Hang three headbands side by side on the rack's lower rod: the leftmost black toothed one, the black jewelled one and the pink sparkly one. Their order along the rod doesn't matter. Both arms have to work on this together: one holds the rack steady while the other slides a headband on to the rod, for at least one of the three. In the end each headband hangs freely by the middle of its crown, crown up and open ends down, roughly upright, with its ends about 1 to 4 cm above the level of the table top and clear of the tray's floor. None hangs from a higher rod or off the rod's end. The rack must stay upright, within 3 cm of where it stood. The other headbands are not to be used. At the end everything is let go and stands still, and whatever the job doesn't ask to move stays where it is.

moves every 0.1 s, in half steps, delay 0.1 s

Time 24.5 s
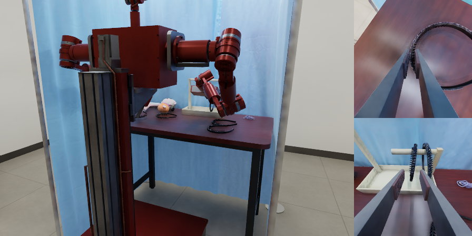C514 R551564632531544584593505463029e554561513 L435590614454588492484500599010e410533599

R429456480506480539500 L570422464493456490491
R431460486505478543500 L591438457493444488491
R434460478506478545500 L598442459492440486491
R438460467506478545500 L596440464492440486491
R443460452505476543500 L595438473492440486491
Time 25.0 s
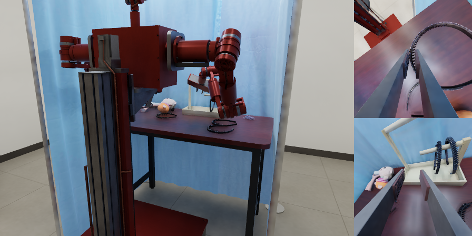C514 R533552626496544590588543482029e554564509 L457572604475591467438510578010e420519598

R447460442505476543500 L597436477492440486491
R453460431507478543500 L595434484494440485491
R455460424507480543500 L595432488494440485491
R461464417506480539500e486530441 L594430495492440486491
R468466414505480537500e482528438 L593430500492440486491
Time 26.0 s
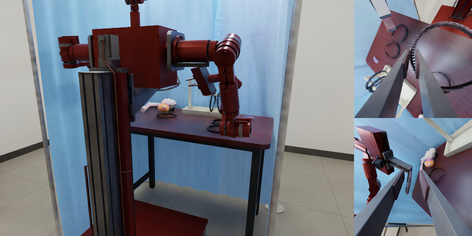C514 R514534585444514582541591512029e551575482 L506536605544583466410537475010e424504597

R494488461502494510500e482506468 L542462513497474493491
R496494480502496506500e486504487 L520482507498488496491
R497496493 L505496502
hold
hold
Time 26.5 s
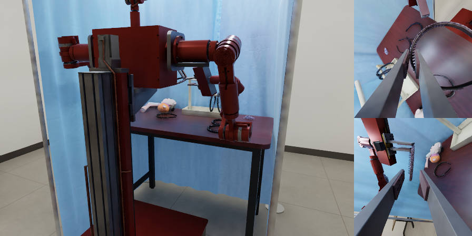C514 R514533580441511580536592514029e549576476 L511530606550581470415540464010e425502597

hold
R489500511501502502500
R479500522500504506500
R466500534499504509500
R459502546498506512500
R466502538499504507500
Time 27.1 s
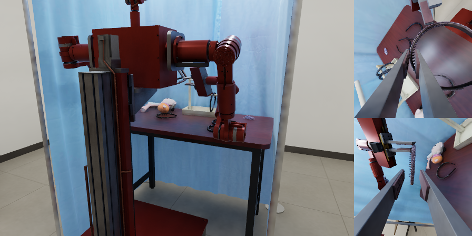C514 R508533588444507583530594512029e543576478 L511531606550581470415539465010e425502597

R477500527
R490500513
R497498503
hold
hold
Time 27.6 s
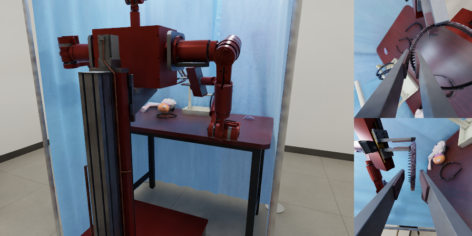C514 R505534591444508583530595511029e539576480 L511530606550581470415539465009e425502597

R500500500500500500471
R500500500500500500471
R500498500500498500486
R500500500502500499488
R500500500502500499488
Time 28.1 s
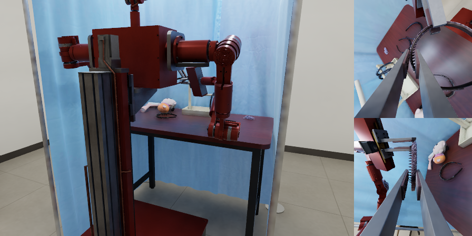C514 R505534591444507583529595512013e539576481 L512531606550581470415540465009e425502597

R500500500500500500488
hold
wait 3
L500500500500500500540
L499500498500500500540
L500500500500500500540
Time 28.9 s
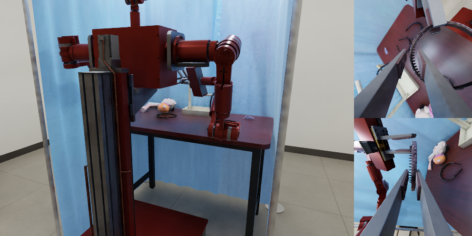C514 R505534591444507583529595512013e539576480 L511531606550581470415540465041e425502597

L500500500500500500539
L500500500500500500523
L500500500500500500506
hold
hold
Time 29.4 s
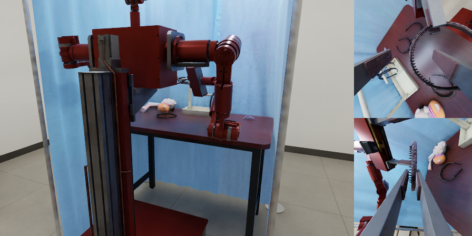C514 R505534591444507583529595512013e539576480 L511531606550581470415539464080e425501597

hold
L490484507
L481468512
L496452541510488492500
L514440568518478481500
R507508517498504490490 L535464587528468473500
R514514533497508482490 L550490598534462468500
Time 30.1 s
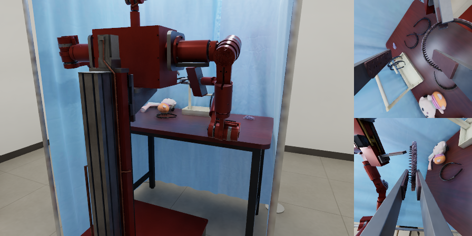C514 R506535592446509583532594511013e540575483 L513519619563577489427555459080e422504599

R527526564496514465490 L544512605534462468500
R537538588492520451490 L536518611534462466500
R543540597492522445490 L522532614534462468500
R544540599491524443490 L512540612532464469500
R544540594490524441490 L502546608530468472500
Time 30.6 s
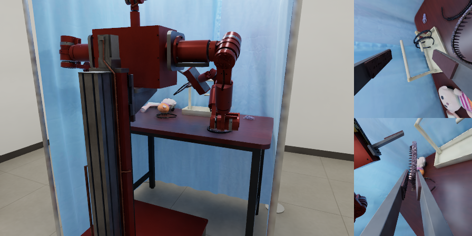C514 R517546617475536590573568493013e542568502 L522525651579547539466587463080e416528596

R544540590491524443490e509458572 L494550604526470474500
R545540585491524443490e506458567 L496552597523474477500
R545538581492524440490 L499552591520478481500
R541536576492524440490 L516540574512486488500
R541536572490524441490 L528530556507492495500
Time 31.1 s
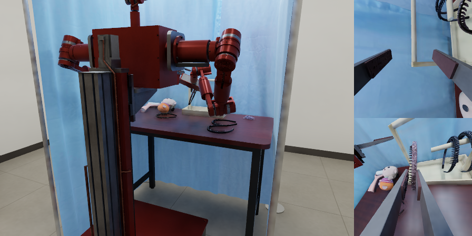C514 R528557636515546587592525471013e542557517 L522538674575527560487596474080e412540592

R538526571493518453490e488440559 L527514534
R536516570496514465490e492438558 L521504519
R531506558499508481490 L512498508
R517498545 L504498500
R509498522 Le491498510
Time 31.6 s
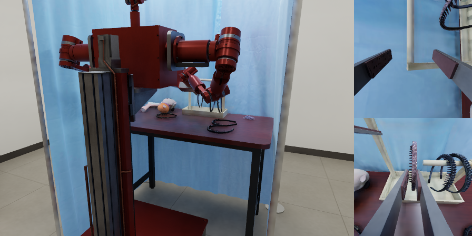C514 R537561652536543583592499461013e538546529 L527539679575525562488596475080e415535593

R502498506 Le491498510
hold
hold
hold
hold
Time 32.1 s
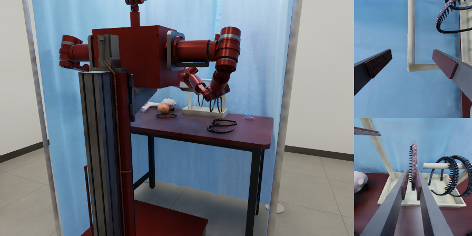C514 R537561653536543583592499461013e538544530 L527539679575525561488596475080e415534593

hold
hold
hold
hold
L508500510
L519500518501500497500
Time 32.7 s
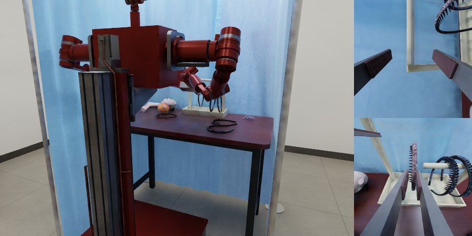C514 R537561653536543583592499461013e538544530 L528539680575525562489596475080e416533594

L521500519
L521502515
L512498508
L503496503
hold
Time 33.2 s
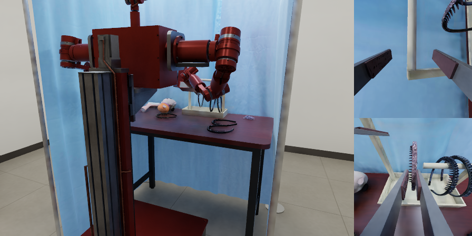C514 R537561653536543583592499461013e538544530 L532539683575524562490596476080e420527594

hold
hold
hold
L501500497500500500460
L501502497500500500460
